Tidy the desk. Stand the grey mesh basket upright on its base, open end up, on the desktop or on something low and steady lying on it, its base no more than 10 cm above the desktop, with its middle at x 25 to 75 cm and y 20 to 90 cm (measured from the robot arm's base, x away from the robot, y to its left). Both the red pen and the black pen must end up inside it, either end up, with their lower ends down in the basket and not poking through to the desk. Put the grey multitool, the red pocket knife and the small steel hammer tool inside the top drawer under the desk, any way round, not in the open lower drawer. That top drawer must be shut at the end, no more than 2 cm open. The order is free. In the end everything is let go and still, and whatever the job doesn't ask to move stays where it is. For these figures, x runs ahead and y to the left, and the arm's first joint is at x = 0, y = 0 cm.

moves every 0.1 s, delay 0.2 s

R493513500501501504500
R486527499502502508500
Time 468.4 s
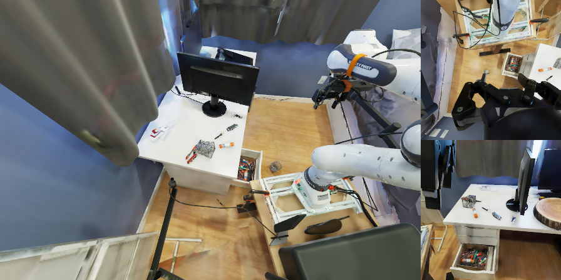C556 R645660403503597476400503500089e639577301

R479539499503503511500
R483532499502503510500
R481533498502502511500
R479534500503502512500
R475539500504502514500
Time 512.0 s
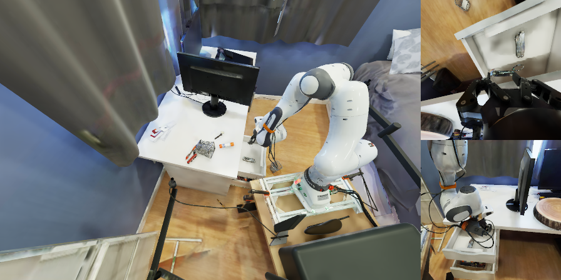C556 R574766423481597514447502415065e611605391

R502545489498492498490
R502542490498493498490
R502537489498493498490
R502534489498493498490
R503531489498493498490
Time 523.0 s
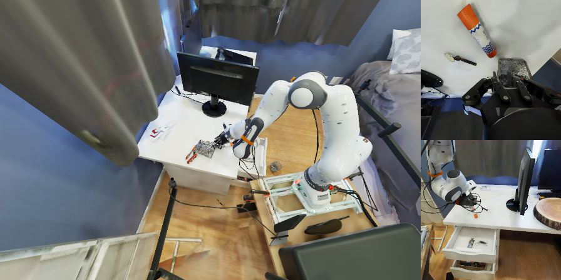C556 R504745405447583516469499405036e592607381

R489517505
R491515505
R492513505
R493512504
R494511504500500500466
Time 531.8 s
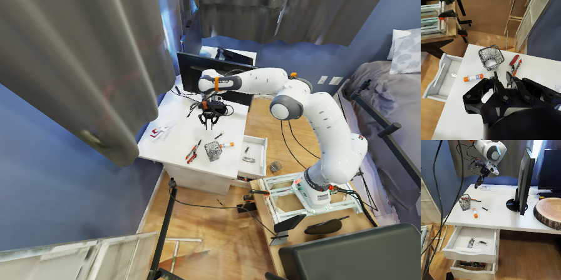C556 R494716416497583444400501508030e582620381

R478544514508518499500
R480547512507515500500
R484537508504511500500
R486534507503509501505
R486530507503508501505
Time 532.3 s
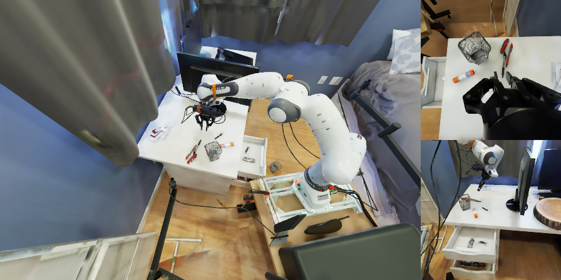C556 R488728421489588454404502527030e579622379

R486529508503507501500
R487528507503506501500
R487525506503506502500
R487522506503505502500
R487520505502505502500
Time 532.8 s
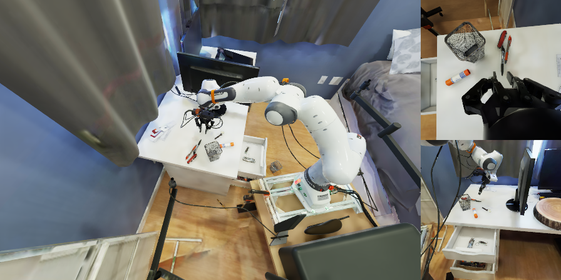C556 R486736422487590458406502534036e577625379

R488519505502504501500
R488518505502504501500
R488519506502504501500
R488516506502504502500
R488514506502503502500
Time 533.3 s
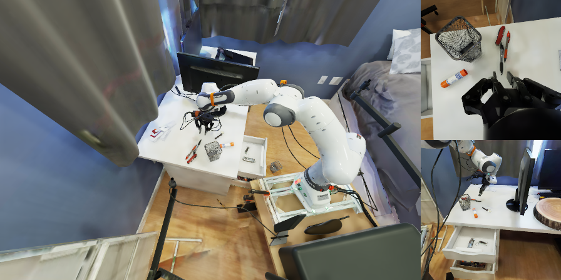C556 R485740423486590459407502537036e576627379

R489511505501502502500
R489510505501502502500
R489509505501502502500
R490509504
R491509503
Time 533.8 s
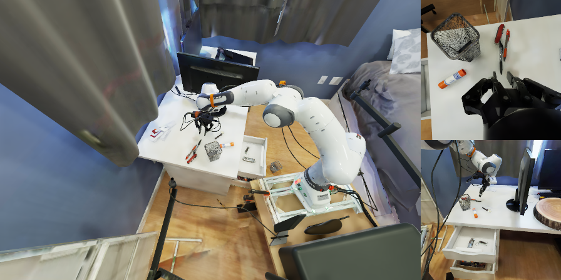C556 R484741423485590460407502538036e576628379

R494507502
R496504502
R499501502
R500499502
R501498501
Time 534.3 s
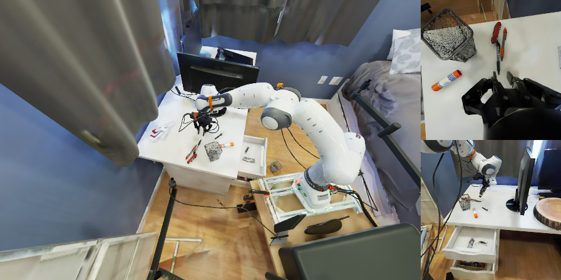C556 R482744424484591461408500539036e575631379

R502498499
R502499499
R502499498
R502499498
R502499498
R502499498
R502499498
R502499498
R502499498
R502499498
R502499498
R502499498
R502499499
R501498499
R501498499
R501498499
R497506494
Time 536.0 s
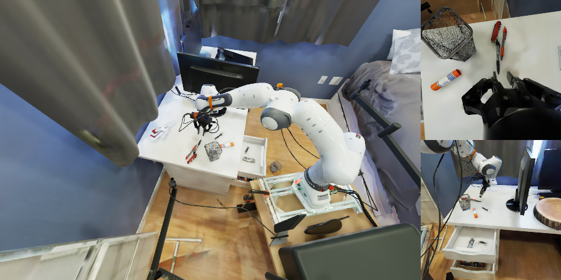C556 R482744424484591461408500539036e574631379

R493515488500499500500
R490523484
R487528485
R488528490
R490528494
R491526498
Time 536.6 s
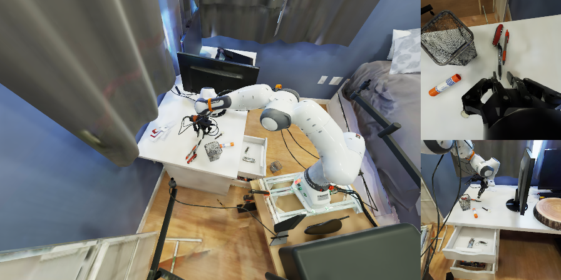C556 R481748418485590459407501537036e574632378

R492523500
R492518502
R492517502
R491516502
R491517501
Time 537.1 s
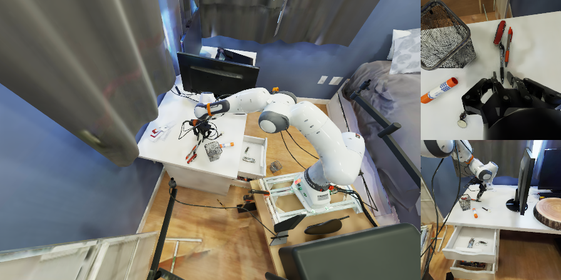C556 R481753416485590459407502538036e572635378

R491518501
R492519501
R492516502
R492513503
R491511504
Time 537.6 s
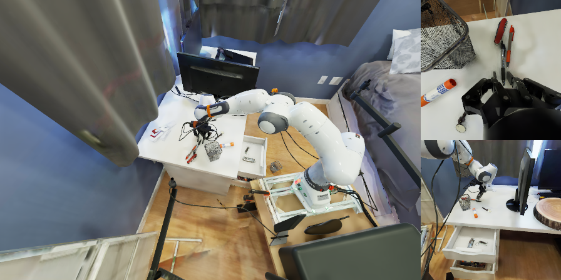C556 R481756415485590459407502538036e572637378

R491509504
R492508504502499501468
R493507503501499501468
R495504504501499500471
R498502503501500500481
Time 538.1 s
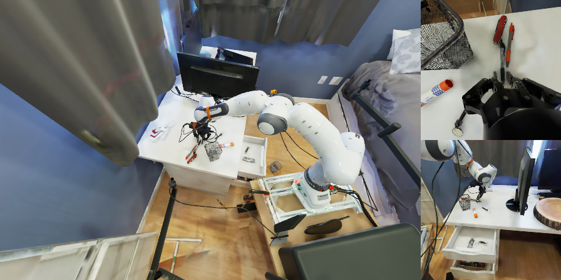C556 R479758416484590460407500537024e571638378

R500500503500500500490
R502500501500500499494
R503500500500500499494
R503500500500500499494
R503500499
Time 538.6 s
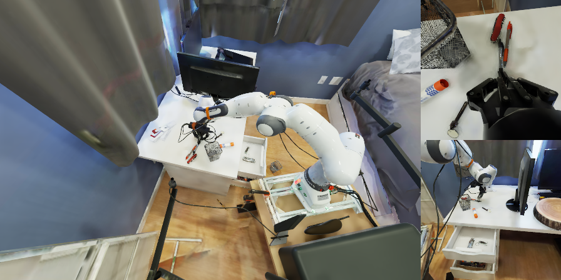C556 R478759417484591461407499537010e571640378

R503500499
R503500499
R503500499
R503500499
R503500499
R503500499
R503500499
R503500499
R502500499
R502500499
R502500499
R502485499501500499490
R502470498
R503449498507500497490
R504429496511501495490
R511417493516501493490
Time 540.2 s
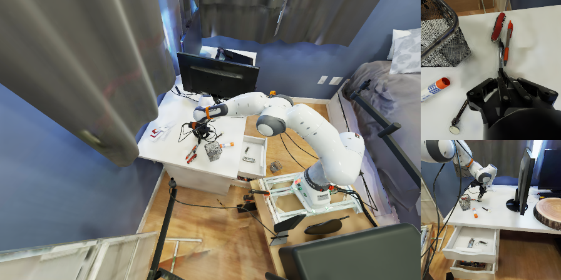C556 R478756418485591463407500537010e571636375

R518414490518501492490
R528417487520501492490
R535423486521501492490
R544431484523501492490
R550436482524501492490
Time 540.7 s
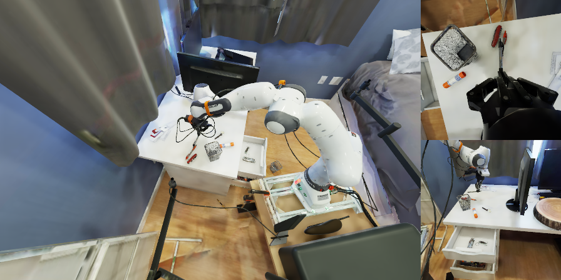C556 R483725418496599486407501537010e575612362

R553444479524501492490
R554450476524500493490
R552461474524499493490
R550469472524499494490
R543480471524498494490
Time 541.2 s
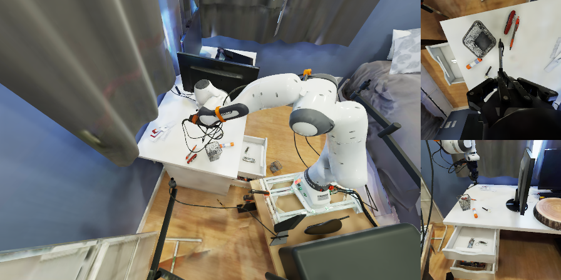C556 R501706414511598517408503540010e584592346

R537488470523498495490
R521503471520497496490
R506516472517497497490
R492527475514497498490
R483535479513496499490
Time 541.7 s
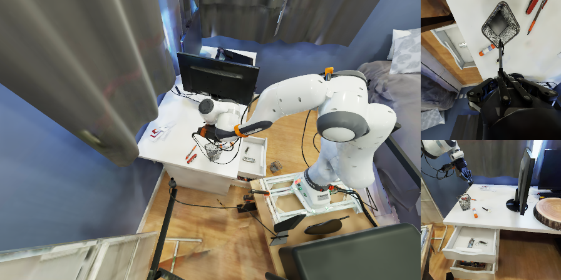C556 R513706405522588542409503542010e590586336

R478540483513496499490
R476542485512496499490
R477530490509496499490e473523492
R476527492508496500490e475522494
R476523493506496501490
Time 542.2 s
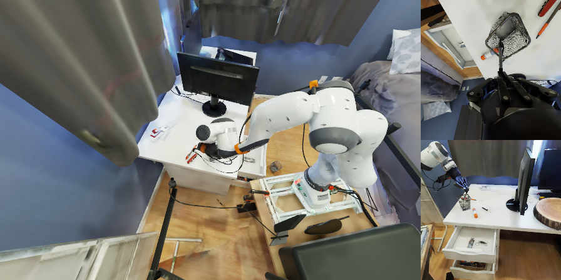C556 R512719399527581553409503542010e583591331

R478522492505496501490
R479517492503496501490
R480516491503496501490
R480514491503495501490
R481514490503495501490
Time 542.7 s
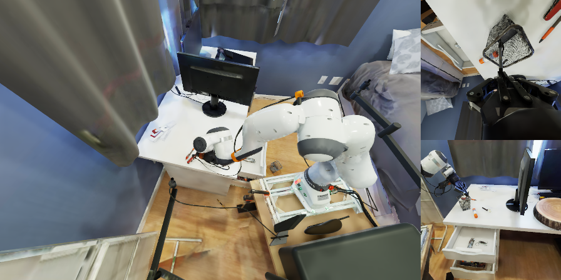C556 R510726398528577557409502542010e577597328

R481513490502495501490
R481513490502496502490
R482513490502496502490
R482513490502496502490
R482511490502495501490
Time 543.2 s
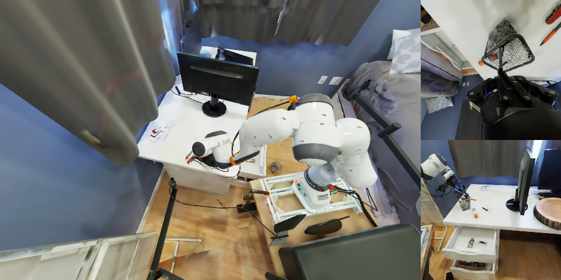C556 R510729397529576559410502543010e574600327

R482509491501495502490
R483506491501495502490
R484505492500496502490
R484504492500496502490
R484504492500496502490
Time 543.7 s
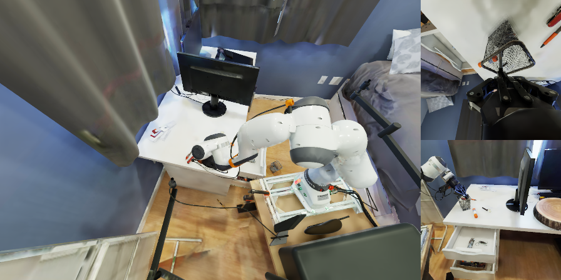C556 R509731397529575560409502542010e573602326

R486504493500496502490
R491504496
R496503500
R499502502
R500500502
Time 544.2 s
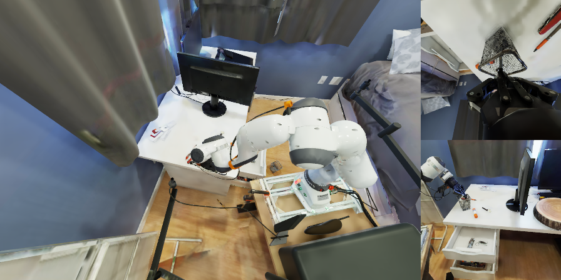C556 R505732394525575561408500538010e572602326

hold
hold
hold
hold
hold
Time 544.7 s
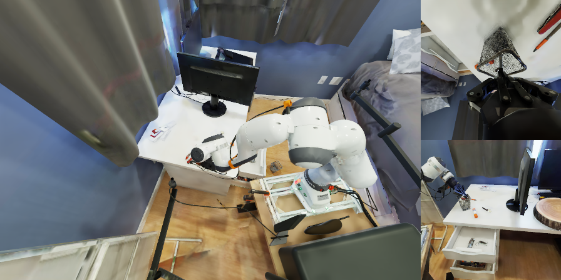C556 R505732395525575561408500539010e572602327

hold
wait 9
R501499500500500500520
R501499500500500500520
R501499500500500500520
R501499500500500500511
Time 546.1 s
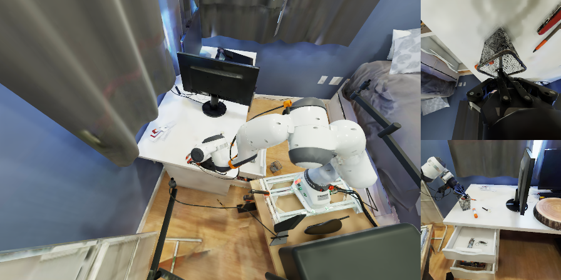C556 R505732395525575561408500539019e572602327

hold
hold
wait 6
R499486493
R496472486
R493460483498500500500
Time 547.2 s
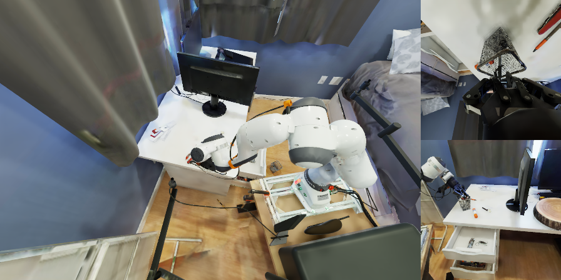C556 R505732395525575561408499539031e573601327

R491454482496501500500
R489457490491501502500
R486463496485502505500
R483472505480503507500
R479478513476503509500
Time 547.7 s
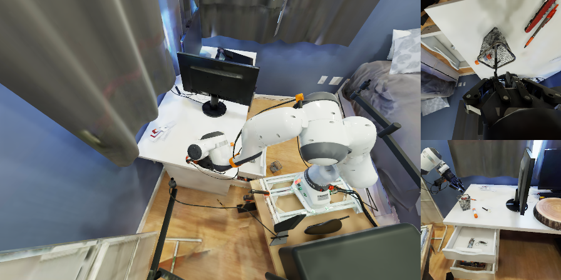C556 R501717391522578558408498539031e579595328

R474486517474502511500
R470491518473502512500
R467497517473502513500
R465501516473502513500
R464504516474501513500
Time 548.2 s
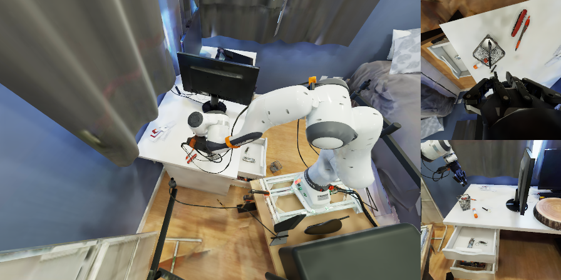C556 R494709398512595528410499544031e584591339

R462506517474501513500
R461514519475502513500
R461522519475502512500
R464535518476502511500
R465545516477501510500
